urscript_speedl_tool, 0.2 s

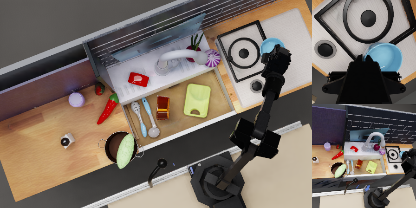R 339 1222 231, 6 99 16, 22 -17 96, 5. Camera 1278, -1 100 8, 100 1 0

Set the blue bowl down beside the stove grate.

speedl(in_tool([-0.077, 0.222, 0.044, 0.02, 0.15, -0.33]), a=5)
rq_move(255)
